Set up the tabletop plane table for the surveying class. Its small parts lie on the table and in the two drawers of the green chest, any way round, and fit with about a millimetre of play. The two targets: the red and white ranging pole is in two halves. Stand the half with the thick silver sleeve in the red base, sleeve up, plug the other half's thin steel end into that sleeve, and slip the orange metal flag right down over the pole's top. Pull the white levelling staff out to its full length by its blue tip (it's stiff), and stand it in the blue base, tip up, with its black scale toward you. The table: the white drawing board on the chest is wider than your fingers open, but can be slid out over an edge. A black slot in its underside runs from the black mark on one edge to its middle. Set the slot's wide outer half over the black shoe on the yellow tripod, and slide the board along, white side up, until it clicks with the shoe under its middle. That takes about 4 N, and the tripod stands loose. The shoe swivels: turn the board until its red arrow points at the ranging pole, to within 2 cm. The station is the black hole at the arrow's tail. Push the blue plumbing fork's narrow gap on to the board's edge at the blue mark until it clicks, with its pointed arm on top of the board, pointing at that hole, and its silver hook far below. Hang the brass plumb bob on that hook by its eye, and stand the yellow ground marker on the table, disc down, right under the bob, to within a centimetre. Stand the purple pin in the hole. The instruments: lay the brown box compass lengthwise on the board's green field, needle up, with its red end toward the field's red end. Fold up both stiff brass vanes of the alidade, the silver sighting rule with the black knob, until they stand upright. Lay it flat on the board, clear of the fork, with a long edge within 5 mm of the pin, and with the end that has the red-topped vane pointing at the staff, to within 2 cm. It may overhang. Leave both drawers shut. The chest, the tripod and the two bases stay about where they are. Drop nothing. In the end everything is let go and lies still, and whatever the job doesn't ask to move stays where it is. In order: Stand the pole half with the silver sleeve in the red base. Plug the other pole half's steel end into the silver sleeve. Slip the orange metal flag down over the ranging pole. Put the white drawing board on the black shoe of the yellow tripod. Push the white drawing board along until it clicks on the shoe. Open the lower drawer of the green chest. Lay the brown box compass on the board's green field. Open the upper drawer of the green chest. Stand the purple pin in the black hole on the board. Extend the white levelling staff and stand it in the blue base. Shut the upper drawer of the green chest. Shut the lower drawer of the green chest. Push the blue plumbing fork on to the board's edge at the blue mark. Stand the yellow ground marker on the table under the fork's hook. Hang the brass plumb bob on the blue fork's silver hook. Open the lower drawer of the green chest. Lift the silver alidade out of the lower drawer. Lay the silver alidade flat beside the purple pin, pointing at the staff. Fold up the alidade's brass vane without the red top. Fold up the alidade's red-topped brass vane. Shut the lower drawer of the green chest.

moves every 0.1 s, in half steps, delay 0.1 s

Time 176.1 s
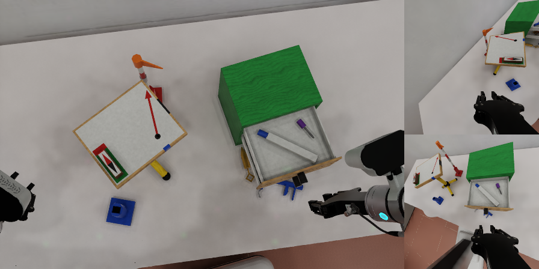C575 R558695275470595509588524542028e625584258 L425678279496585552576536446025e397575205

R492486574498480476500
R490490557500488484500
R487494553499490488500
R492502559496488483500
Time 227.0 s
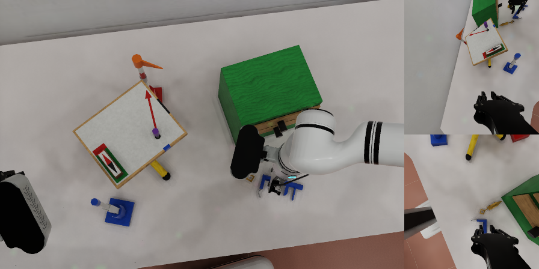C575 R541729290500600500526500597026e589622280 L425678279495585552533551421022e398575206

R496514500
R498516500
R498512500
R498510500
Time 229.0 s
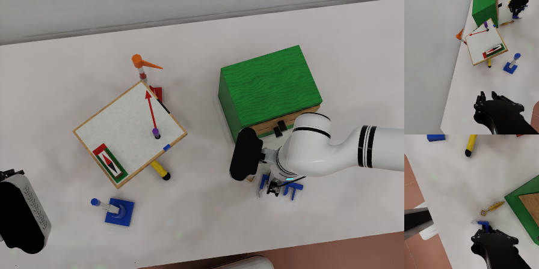C575 R541733289500600500526500597012e588625279 L425678279495585552533551421026e398574206

R500500500500500500489
R500500500 L518484502500508498500
L536470504502518496500
L550458505505526494500
L552454503505528492500
L538462506505520494500
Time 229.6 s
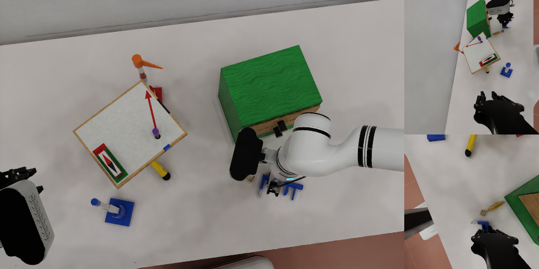C575 R541733289500600500526500597012e588624280 L435671280508584553521551417026e400567205

R500488500 L538462506505520494500
R500478500 L552460501507528493500
R498482502 L535466508507518495500
R490472503498504500490 L532472505507518495500
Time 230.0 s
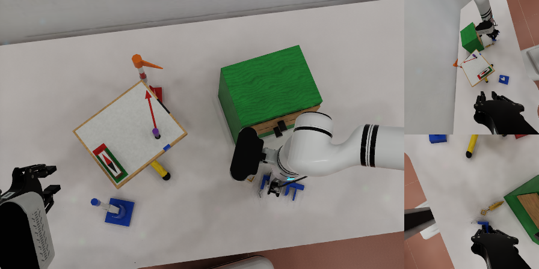C575 R541730289500600500526500597012e588623280 L443664279520582554509553416026e403560203

R482456498496506502490 L546470501509528493500e507486489
R460448498495512506490 L548468505513524489500e498502482
R450450495493516505490 L535484494507516489500
R446456492491514507490 L525494489503514492500
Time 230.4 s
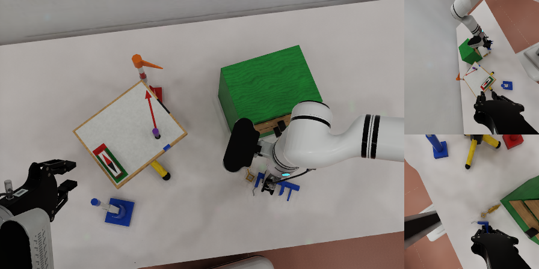C575 R534721288497600496534505594012e586620282 L454658280535576555491561421026e403560200

R447458490489516507490 L524502482501512490500
R447456490489520505490 L528502483505518490500
R444456492491516505490 L526506483503514490500
R445458490491516505490 L526510483503514490500
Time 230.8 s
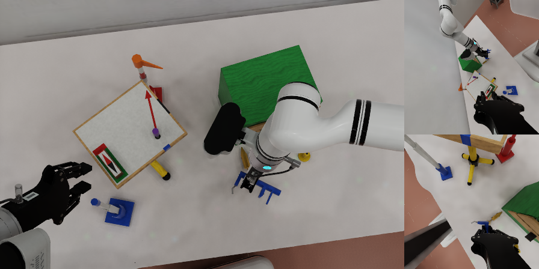C575 R523713287491599489546513588012e581617284 L459657278546571553485565425026e399568195

R443456490489518505490 L530506485509520493500
R445456490489516505490e467476513 L528508485507516491500
R445456490489516505490e465474510 L526510483507516491500
R443454492489516505490 L526510483511518491500
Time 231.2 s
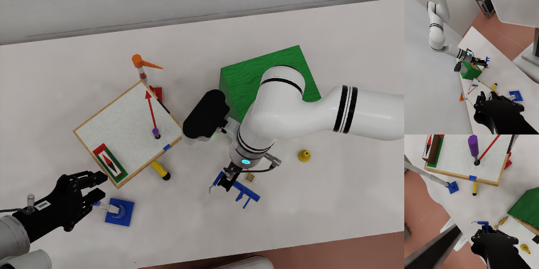C575 R513705284486598483556522580012e575614286 L465658275556566550476571434026e397579190

R444456492489516505490 L526512483509516491500
R445456488488516503490 L526516481509516491500
R443456490488516503490 L526518483513518491500
R443456488487516505490 L524518480511516489500
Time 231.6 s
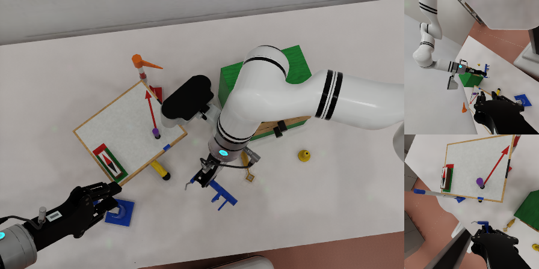C575 R501696283481596477565530570012e568611287 L470661271566558547471578445026e397592186

R445456486488516503490 L524520480511516489500
R443454488486516503490 L522524478513516489500e514562485
R443456488488514503490 L522524480513516491500
R447460488488514501490 L518520484509512491500
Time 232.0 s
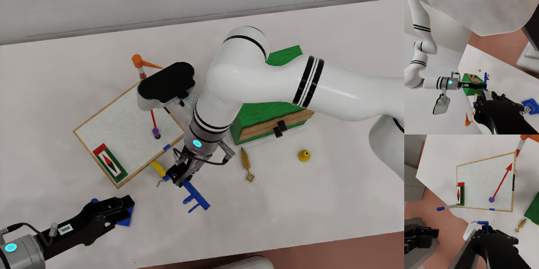C575 R490687281476593471573537558012e560608287 L475666267575550543468585457026e399604182

R451462487488512501490 L513514489507508493500
R457466488490512501490 L509512491505506494500
R467472491492510501490 L507510493504506496500
R479480494494504501490 L505506494
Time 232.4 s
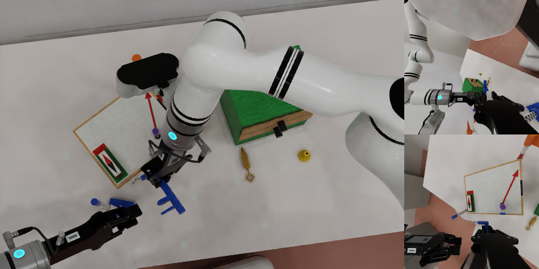C575 R481681280472590467577541548012e554605286 L477669265579545541469588463026e401611181

R483484494496504502490 L502502498
R481484492496504502490
R481484494496504502490
R484486494496504500490
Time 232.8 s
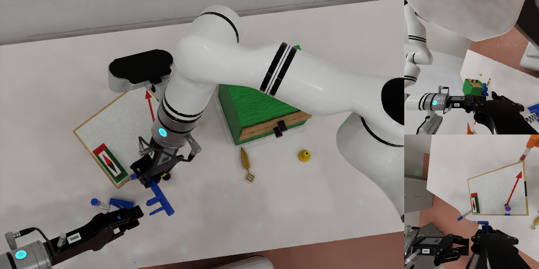C575 R478678279471589466578543545012e551604285 L477669264579545541469588463026e401612181

R487488493496502500490
R487488493496502502490
R486488495496502502490
R490490495
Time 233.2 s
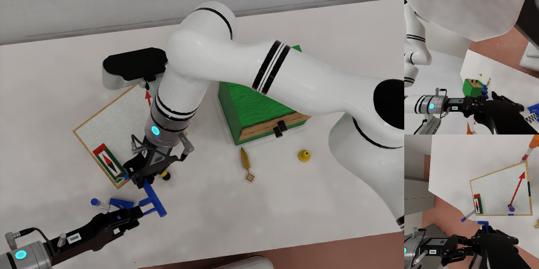C575 R476677279470588464579544542012e549603284 L477669264579545541469588463026e401612181

R494492495
R498496496
R498496496
R498496496
R498496498
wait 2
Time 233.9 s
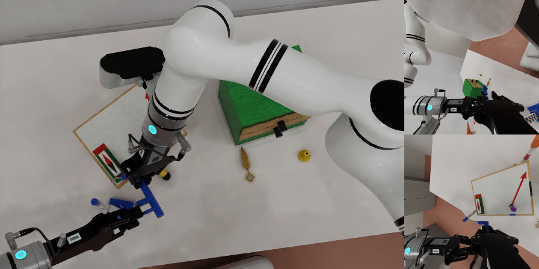C575 R475676279470588464579544542012e548603284 L477669264579545541469588463026e401612182

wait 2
L509504507
L517510512
L520510518
L520510516498500500500
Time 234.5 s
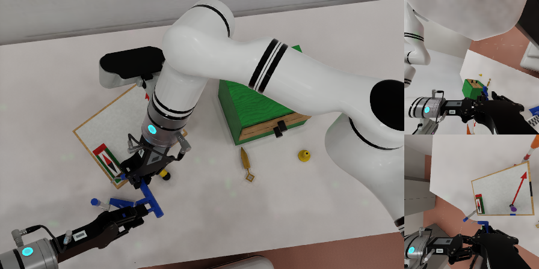C575 R475676278470588464579544542012e548603284 L480671266580545540470588463026e401613184

L516508516
L507504511
L505504507
L509506507
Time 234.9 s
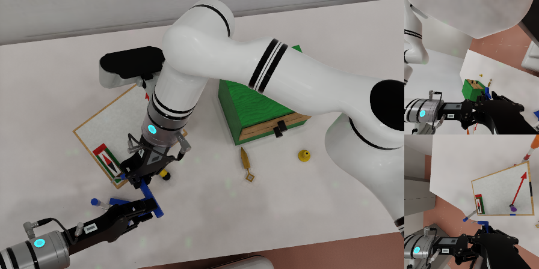C575 R475676278470588464579544542012e548603284 L482672268580545540470587462026e401615187

L511506509
L507504507
L508504505
L509506507
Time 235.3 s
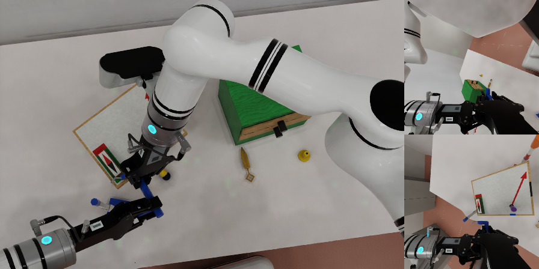C575 R475676278470588464579544542012e548603284 L484673269580545540470587462026e401616188

L505504507
hold
hold
hold
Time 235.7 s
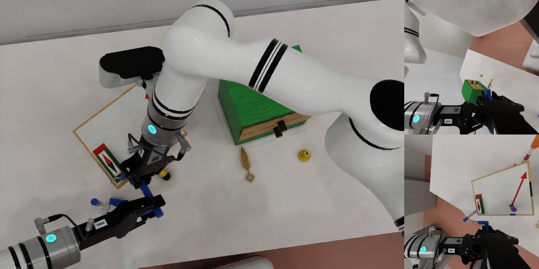C575 R475676278470588464579544542012e548603284 L485674269580545540470587462026e401617189

hold
L500500502502500500474
L500500500500500500474
L498500500500498500486
L498500500500498500490
